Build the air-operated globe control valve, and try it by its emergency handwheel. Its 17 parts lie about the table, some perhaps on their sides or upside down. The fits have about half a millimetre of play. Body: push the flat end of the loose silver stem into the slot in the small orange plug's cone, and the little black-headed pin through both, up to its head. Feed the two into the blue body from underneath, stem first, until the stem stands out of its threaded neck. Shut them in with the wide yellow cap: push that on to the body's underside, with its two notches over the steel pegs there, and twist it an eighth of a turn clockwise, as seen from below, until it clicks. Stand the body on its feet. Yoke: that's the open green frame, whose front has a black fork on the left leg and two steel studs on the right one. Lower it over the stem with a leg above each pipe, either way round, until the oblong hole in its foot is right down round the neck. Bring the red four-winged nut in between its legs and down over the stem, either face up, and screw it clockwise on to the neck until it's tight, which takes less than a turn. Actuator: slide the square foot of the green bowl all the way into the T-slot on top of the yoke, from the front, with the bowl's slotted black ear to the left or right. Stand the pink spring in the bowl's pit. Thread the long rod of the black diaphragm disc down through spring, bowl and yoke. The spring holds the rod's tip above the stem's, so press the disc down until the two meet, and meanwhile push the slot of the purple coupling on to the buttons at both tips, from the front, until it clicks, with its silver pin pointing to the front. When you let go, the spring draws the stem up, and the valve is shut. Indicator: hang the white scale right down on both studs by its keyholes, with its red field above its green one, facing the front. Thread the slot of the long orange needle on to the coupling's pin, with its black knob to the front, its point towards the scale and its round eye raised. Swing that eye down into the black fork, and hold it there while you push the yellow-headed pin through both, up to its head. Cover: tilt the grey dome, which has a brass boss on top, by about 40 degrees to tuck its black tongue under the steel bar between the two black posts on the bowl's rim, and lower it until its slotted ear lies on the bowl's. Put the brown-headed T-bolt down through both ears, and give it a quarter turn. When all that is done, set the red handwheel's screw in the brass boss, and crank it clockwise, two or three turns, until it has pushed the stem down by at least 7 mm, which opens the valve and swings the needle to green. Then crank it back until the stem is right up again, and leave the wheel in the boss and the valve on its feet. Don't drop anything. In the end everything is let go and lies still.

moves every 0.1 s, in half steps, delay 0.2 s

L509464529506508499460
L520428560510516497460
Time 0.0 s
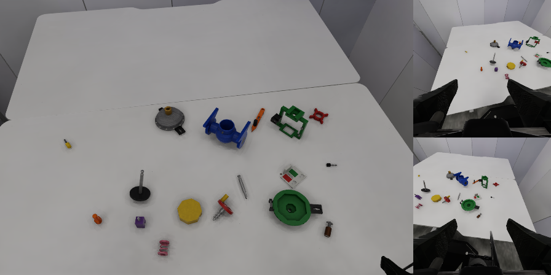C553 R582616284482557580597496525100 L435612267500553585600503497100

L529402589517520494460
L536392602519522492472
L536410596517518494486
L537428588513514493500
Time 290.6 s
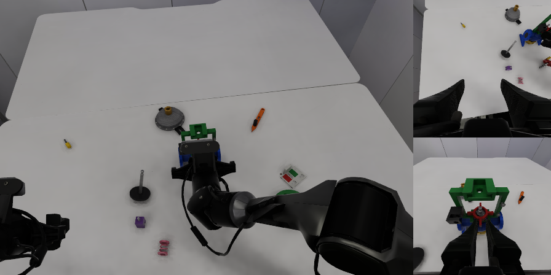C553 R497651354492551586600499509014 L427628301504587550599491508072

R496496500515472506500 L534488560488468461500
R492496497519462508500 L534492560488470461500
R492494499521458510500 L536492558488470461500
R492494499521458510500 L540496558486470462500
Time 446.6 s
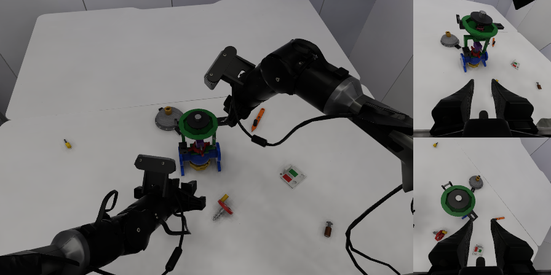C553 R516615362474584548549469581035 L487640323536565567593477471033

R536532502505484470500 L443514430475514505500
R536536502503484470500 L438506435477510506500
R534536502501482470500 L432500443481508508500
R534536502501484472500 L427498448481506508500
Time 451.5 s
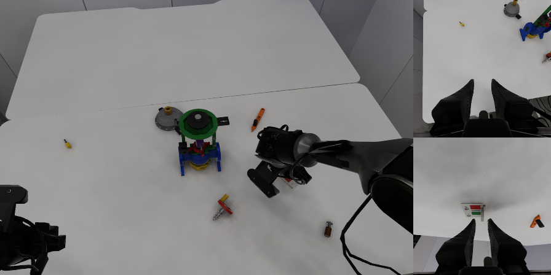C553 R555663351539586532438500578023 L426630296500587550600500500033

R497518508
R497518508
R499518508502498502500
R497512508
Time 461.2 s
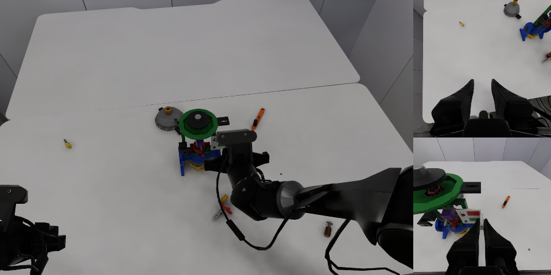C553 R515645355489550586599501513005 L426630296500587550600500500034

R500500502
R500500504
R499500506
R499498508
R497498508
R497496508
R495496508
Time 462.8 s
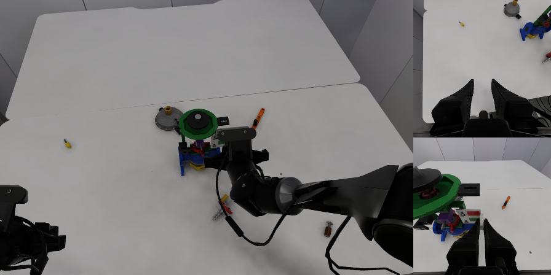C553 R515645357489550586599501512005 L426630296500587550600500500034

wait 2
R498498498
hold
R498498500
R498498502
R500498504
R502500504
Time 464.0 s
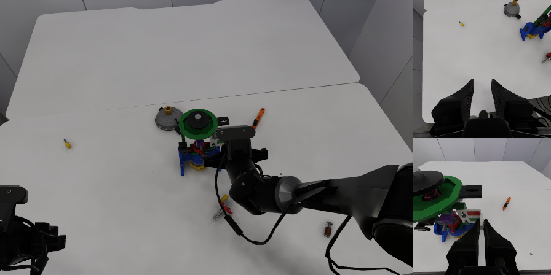C553 R514645358489550586599501513005 L426630296500587550600500500034

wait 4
R504500500
R504500498502498498495
hold
hold
R504500498
R504502498
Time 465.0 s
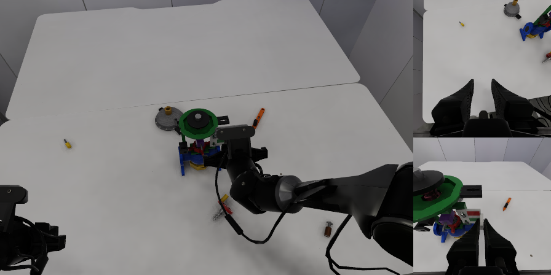C553 R514645358488549586599500514005 L426630296500587550600500500034

R502502498
R502500498
hold
hold
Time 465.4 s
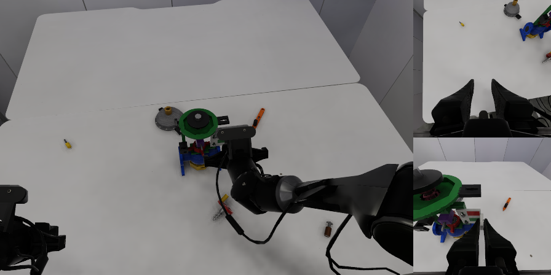C553 R515645358488549586599500514005 L426630296500587550600500500034

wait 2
R500500500
R498502500
R498504500
R498508500
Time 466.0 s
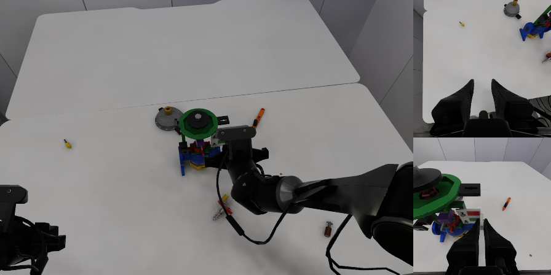C553 R515645358488549586599500514005 L426630296500587550600500500034

R498510498
R498512498
R498510498
R500508498
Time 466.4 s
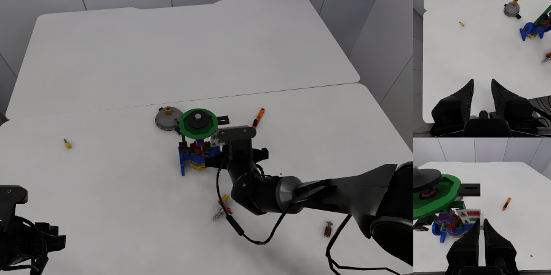C553 R515645358488549586599500514005 L426630296500587550600500500034

R500508498
R500508498
R500506498
hold
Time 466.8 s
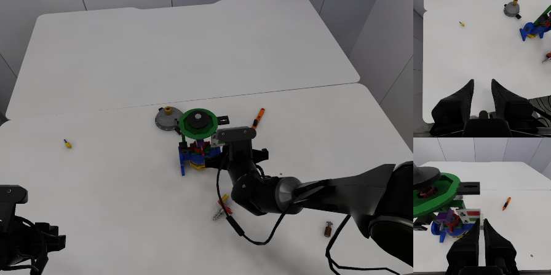C553 R515646358488549586599500514005 L426630296500587550600500500034

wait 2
R500504500498498500495
R500504500
R498506498
R498506498
R498508498
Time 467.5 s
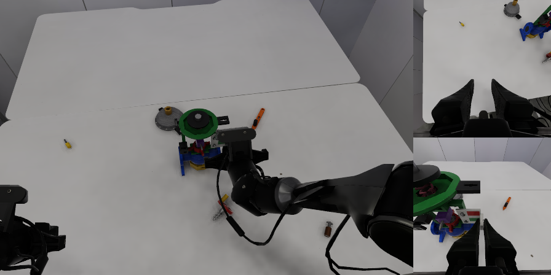C553 R515646358488549586599500514005 L426630296500587550600500500034

R498508498
R498508498
R498508498
R498508498
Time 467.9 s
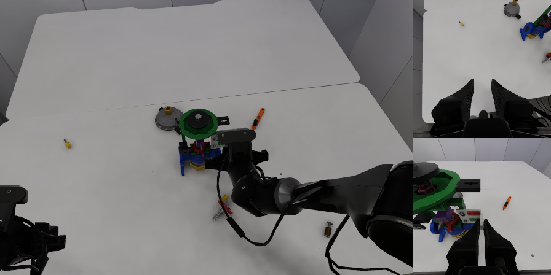C553 R515647358488549586599500514005 L426630296500587550600500500034

R498508498
R498508498
R498508498
R498508498
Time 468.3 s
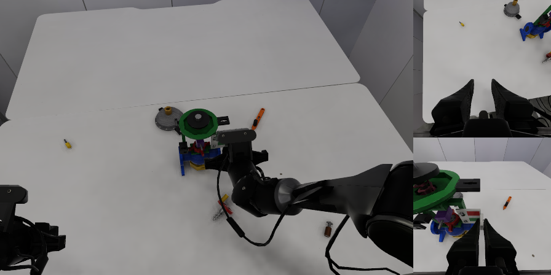C553 R515647358488549587599500514005 L426630296500587550600500500034

R498506498
R498506498
R500506500
R500506500
R498506498
R498506498
R498504498
R498504498
R498504498
R498504500
R500504500
R500500500
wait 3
R502500500500500500517
R500500500500500500517
R502498502502502500512
R503480506506504503500
R504480498508504505500
R503484488508504505500
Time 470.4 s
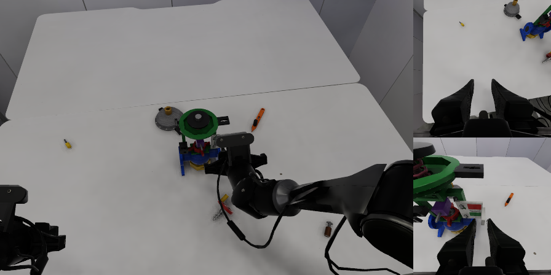C553 R514651357487552584599499516021 L426630296500587550600500500034

R504490484506504505500
R500490482506502505500
R500488484506500505500
R499488486506502505500
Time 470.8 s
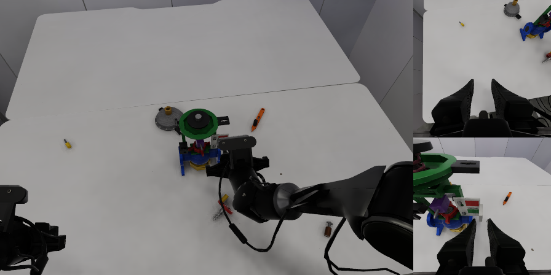C553 R516651355488551585599499514021 L426630296500587550600500500034

R497488486508502505500
R497488488508502505500
R499486492506500503500
R498486498
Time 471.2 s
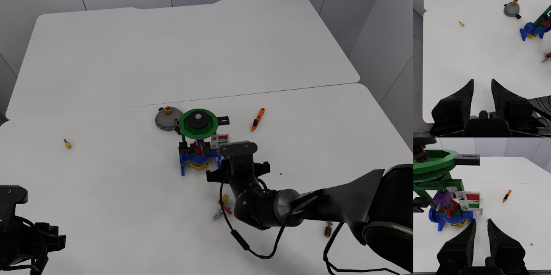C553 R516652352488551585599499514021 L426630296500587550600500500034

R498484500
R496484502506502505500
R498484502506502505500
R496484502506500503500
R498486502
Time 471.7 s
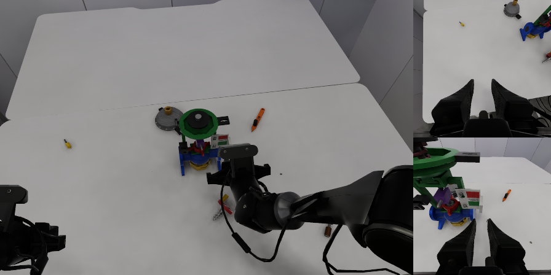C553 R516652352488550586599499514021 L426630296500587550600500500034

R498490500
R500496500
hold
hold
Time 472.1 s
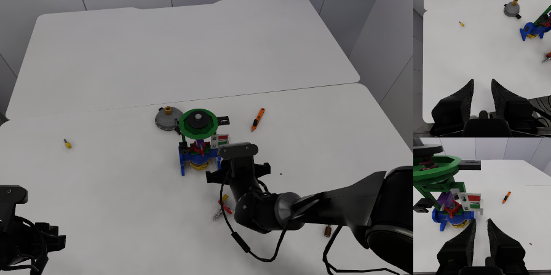C553 R516651352488548587599499514021 L426630296500587550600500500034

hold
R530506503500504500520
R559512508500508500520
R581514512500512500509
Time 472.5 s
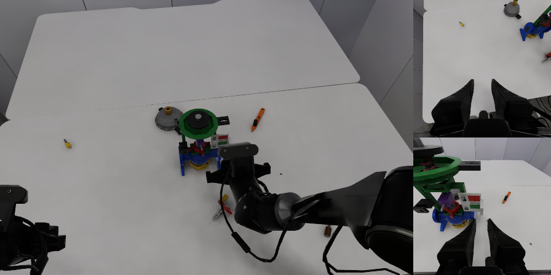C553 R516651351488548587599500515031 L426630296500587550600500500034

R563508513500510500500
R555492528504506504500
R554480544505504507500
R555478550505504507500
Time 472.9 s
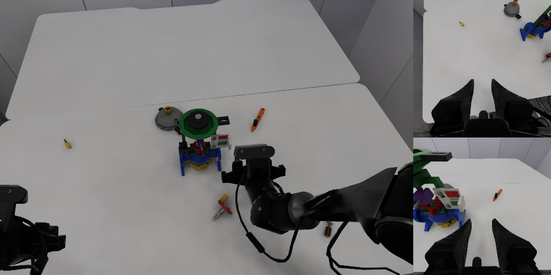C553 R526652353491548587599499510040 L426630296500587550600500500034

R531458566507496509500
R508438579511488511500
R494416592515484510500
R488400595519482508500
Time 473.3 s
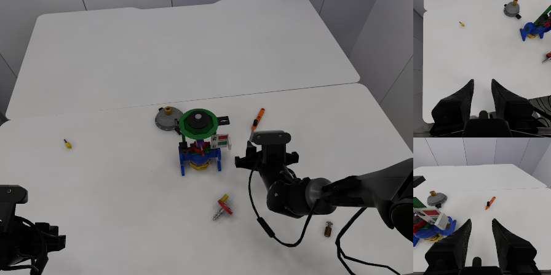C553 R533646363489543590599503511040 L426630296500587550600500500034

R496398594520482502500
R505400591518482498500
R519436588509484491500
R529470586501484486500
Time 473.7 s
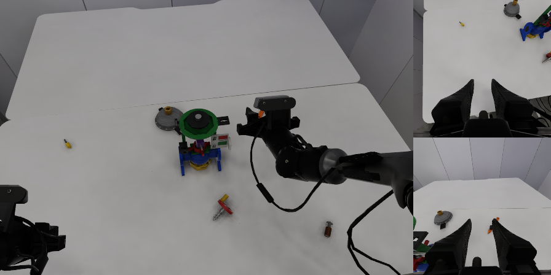C553 R532629379479531593598504521040 L426630296500587550600500500034

R527498567497488488500
R520544542487492489500
R512576523481494492500
R508596517475496491500
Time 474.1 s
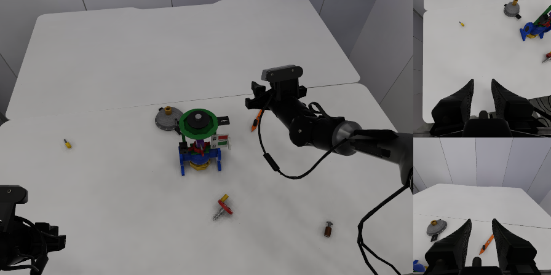C553 R536625391474530592596498528040 L426630296500587550600500500034

R507570513481498494500
R507568507482498496500
R508572503482500498500
R508582501480500498500
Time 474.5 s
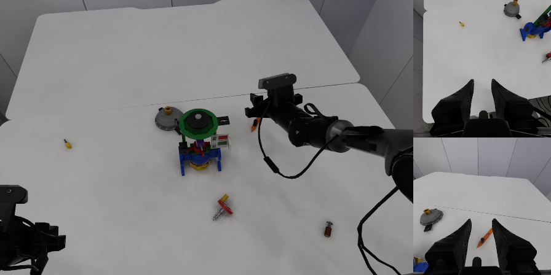C553 R536637392473540587595498531040 L426630296500587550600500500034

R508566501482500498500
R510556501484500498500
R510548501486502499500
R510546501488502499500
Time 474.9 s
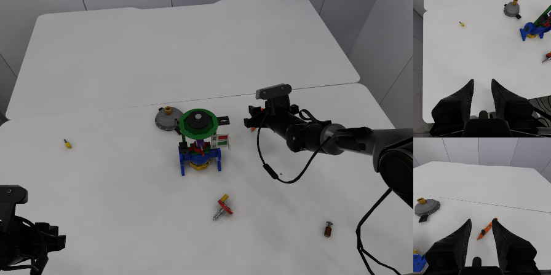C553 R536648391473549583595499532040 L426630296500587550600500500034

R510542499488502497500
R510536501490502499500
R510530501492502499500
R510528503492502499500
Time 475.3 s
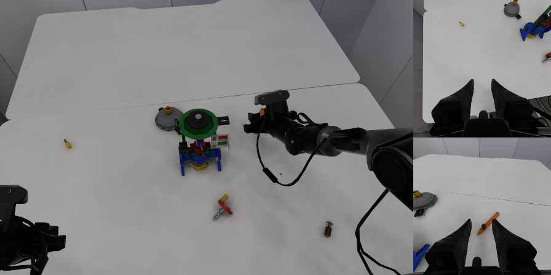C553 R537654390473553580595500532040 L426630296500587550600500500034

R510526503492502499500
R510526503492502499500
R510524503492502499500
R510518503494502499500
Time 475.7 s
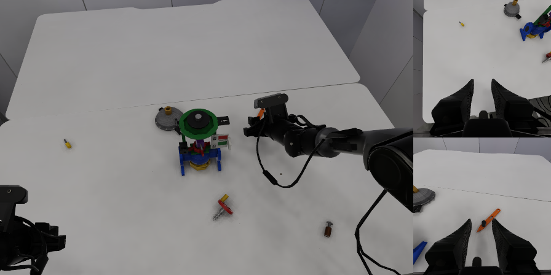C553 R537658389473556579595500532040 L426630296500587550600500500034

R508514503
R508510505
R508508505
R508508505
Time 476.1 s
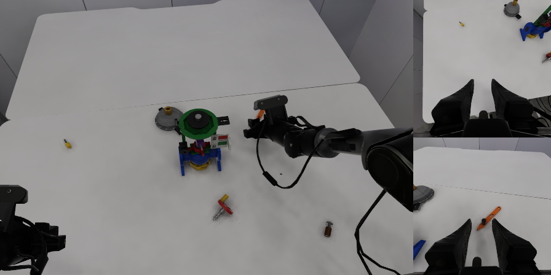C553 R537659389473557578595500532040 L426630296500587550600500500034

R508508505
R508506505
R506504503
R504502502
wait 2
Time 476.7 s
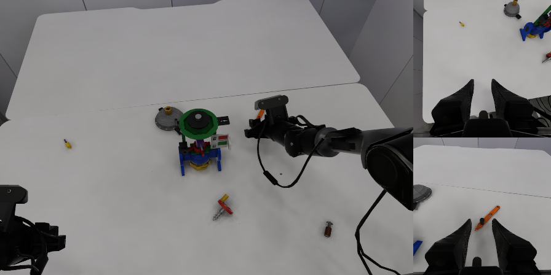C553 R538660389474558577595500532040 L426630296500587550600500500034

hold
R498510504500500500486
R497518510500500500486
R497522512500500500493
R497518512
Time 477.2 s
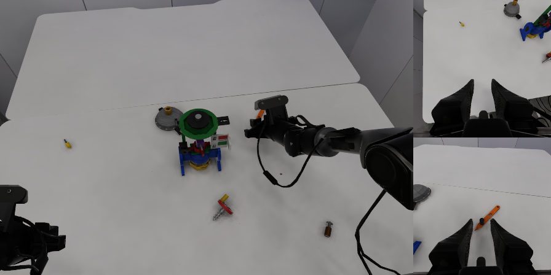C553 R538661390474558577595501531031 L426630296500587550600500500034

R497514512
R495510512
R495510512
R497508512
